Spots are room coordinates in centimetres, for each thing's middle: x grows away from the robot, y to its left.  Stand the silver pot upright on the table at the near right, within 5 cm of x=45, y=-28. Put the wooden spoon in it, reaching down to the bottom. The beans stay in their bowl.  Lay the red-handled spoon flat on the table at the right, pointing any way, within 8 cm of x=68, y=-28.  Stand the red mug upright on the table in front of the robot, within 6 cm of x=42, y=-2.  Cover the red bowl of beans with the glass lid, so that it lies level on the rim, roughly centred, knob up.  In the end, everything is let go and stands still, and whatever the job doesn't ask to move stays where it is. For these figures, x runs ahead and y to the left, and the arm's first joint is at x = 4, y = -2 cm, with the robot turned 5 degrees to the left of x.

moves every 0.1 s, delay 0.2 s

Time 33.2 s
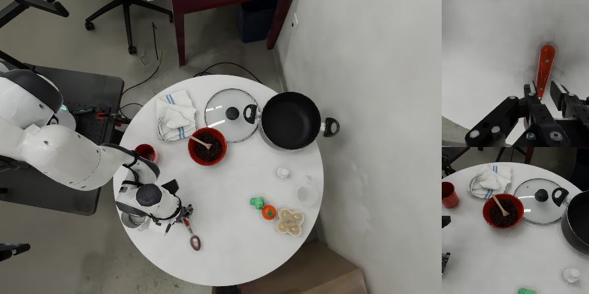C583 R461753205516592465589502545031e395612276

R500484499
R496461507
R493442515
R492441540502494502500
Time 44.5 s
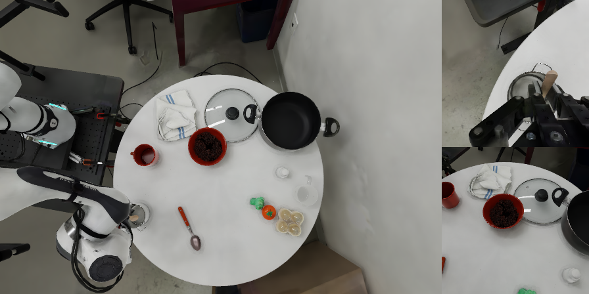C583 R407728215469593521558500582012e364588267

R503525497
R503514498
R503506498
R502501499500501499518
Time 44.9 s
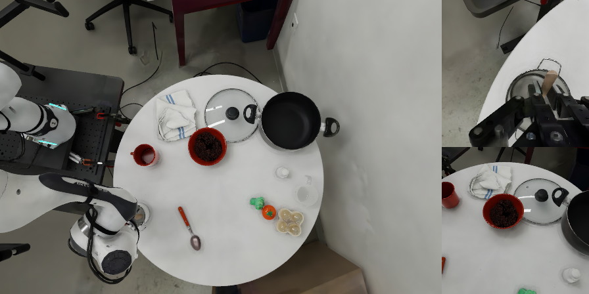C583 R407738214469593521557500582012e369593263

R502500500500501499518
R501499500500501499518
R501498501500501499510
R502487501
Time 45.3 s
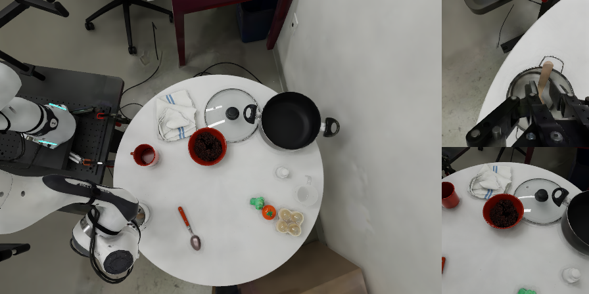C583 R408738214469593521557500582029e369594263

R503476501
R507454505
R510435509
R525441530500499498536
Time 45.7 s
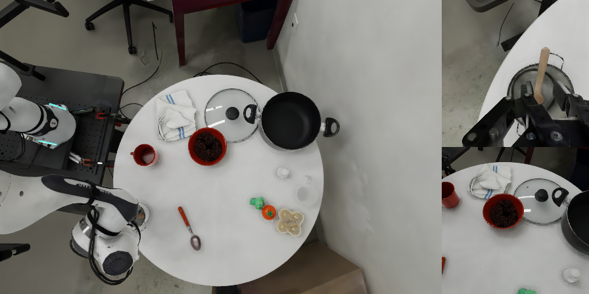C583 R409735212470593520557501582030e368592264

R540455549499497495536
R551478568498496493534
R554497579498496492524
R554508580497497491515
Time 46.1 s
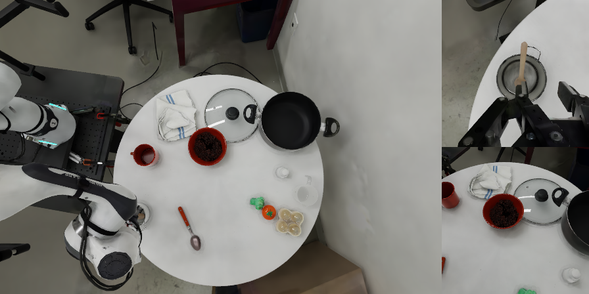C583 R421721220474595517553499585051e365587270

R552511577496497491506
R551511574496498491500
R552510572497498491500
R553511571497498491500
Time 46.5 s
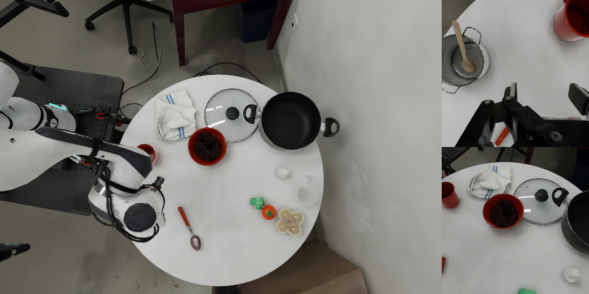C583 R440724243482598512547498588066e368586277

R554513569497497491500
R555514568497497491500
R557515567497497491500
R560515565496497491500
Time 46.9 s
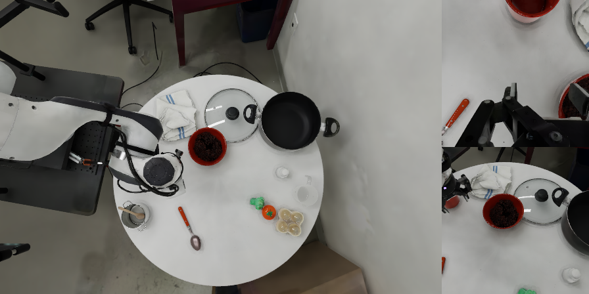C583 R458726265492599508541496591066e374588283

R562516563495496491500
R563517563495496492500
R564517563495496492500
R565518563495496492500
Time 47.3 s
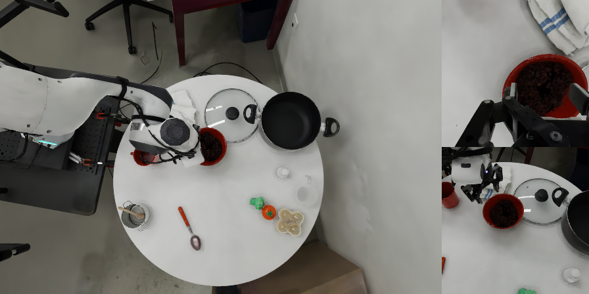C583 R476729286502600504535495593066e382592289

R566518562494496491500
R542514550493495489500
R519510539492494488500
R520510528493494488500
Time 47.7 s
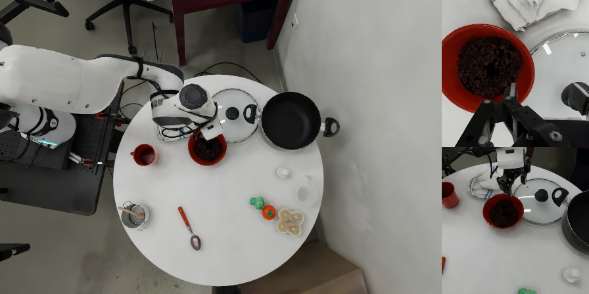C583 R494733306512599501529496596066e390599296

R530510523493495489500
R534509517494496491500
R537510513495498493500
R528509508497499496500
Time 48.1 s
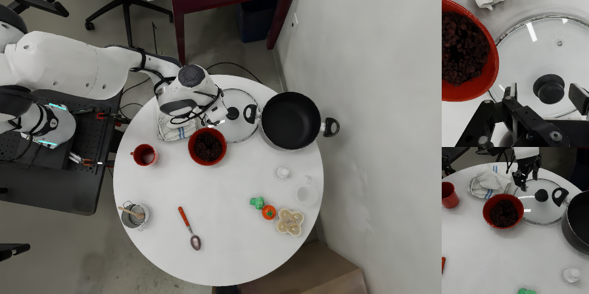C583 R501735316524597497521498598066e394604302

R518507503497500498500
R510504499
R506502498
R503501498
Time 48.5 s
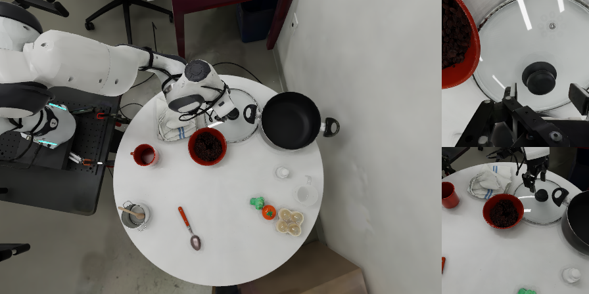C583 R507737318527596496520499598066e397608305

R502501499
hold
hold
hold
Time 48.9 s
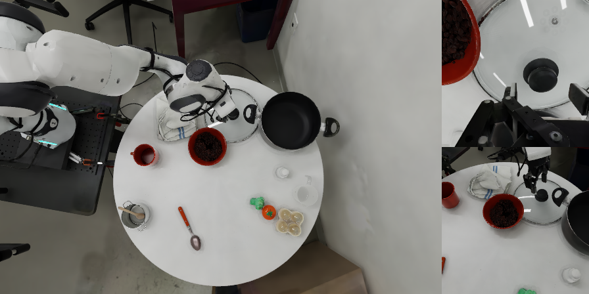C583 R508737318527596495520500598066e398608305

hold
R499500498
R499500498
hold
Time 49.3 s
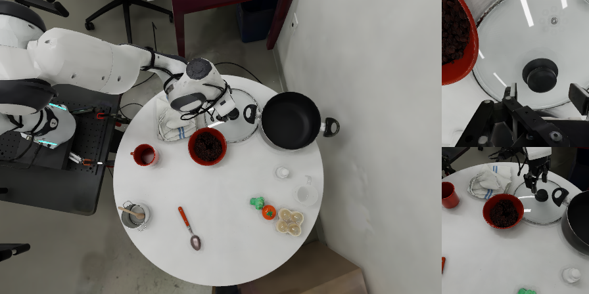C583 R508737318527596494520501598066e398609306

hold
hold
hold
R505507502
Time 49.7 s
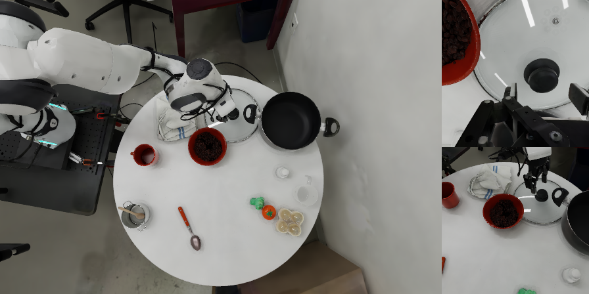C583 R508738317527596493520501598066e398610306

R511514503
R517521504
R521526505
R519526505
R515524504
R504516503
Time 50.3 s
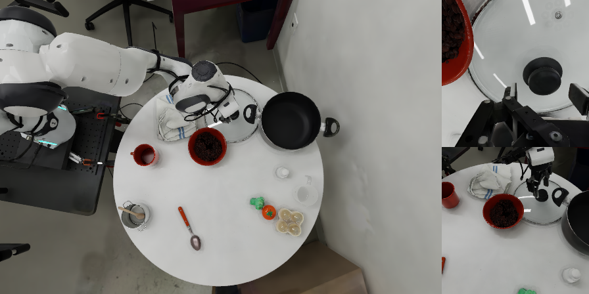C583 R512743318526596493521501598066e401614306

R494507502
R493501502501500499460
R495497502501500498460
R495497501501500498460
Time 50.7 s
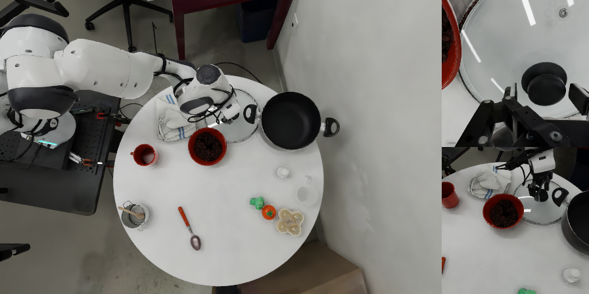C583 R512748318526596493521501598064e403618307

R495497501501500498460
R495497501501500498460
R495497501501500498460
R495497501501500499460
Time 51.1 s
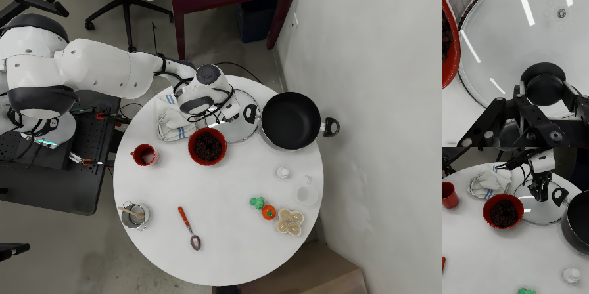C583 R512748318526596493521501598046e403618307

R495497501
R496498501
R497498501
R499498500
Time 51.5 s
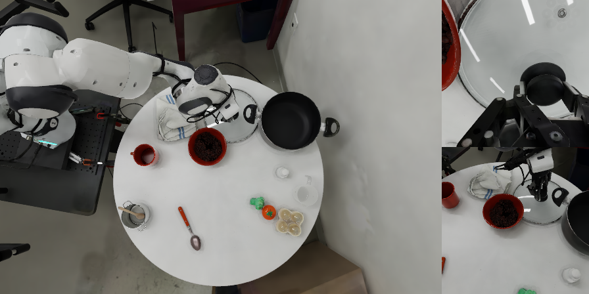C583 R511748318527596494520501598046e403617307

R495494506
R491490511
R491482517
R493473521
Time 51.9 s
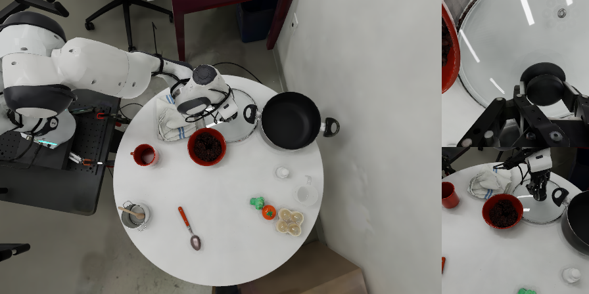C583 R510748319526596494521500598046e402616307

R496465523
R497460522
R491459523
R484460524
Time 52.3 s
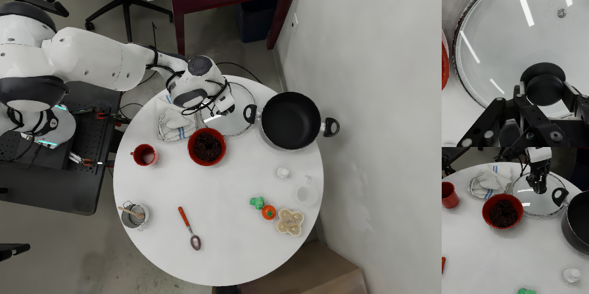C583 R507742327527596495521499598046e399611310

R470464525
R458467525
R451465512
R450461499
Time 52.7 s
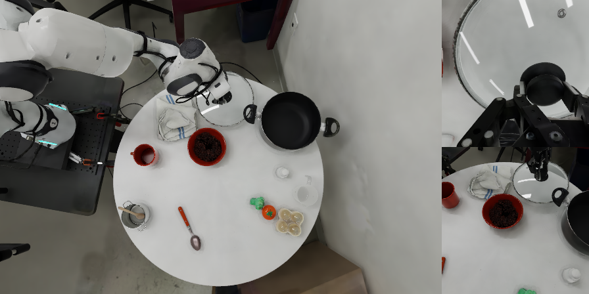C583 R501733336527596496521498598046e393603312

R459463472
R467467451
R475475435
R480482428499497498490
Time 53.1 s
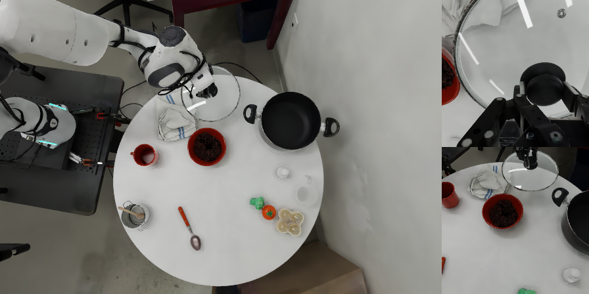C583 R486726333525597494523500597046e384594311

R488487427499496498490
R495489429499496498490
R505490432500496498490
R513491434500496498490
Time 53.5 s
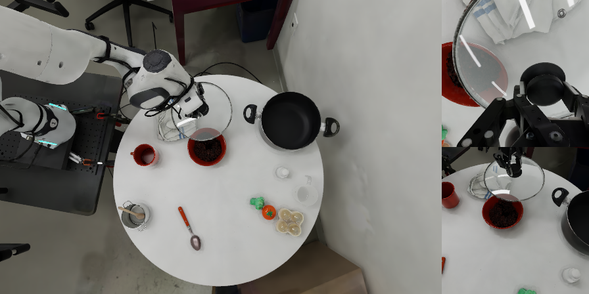C583 R479724310525597493524501597046e378588304

R519495441501496498490
R522499447501496498490
R523505459501497498490
R525510468501497498490
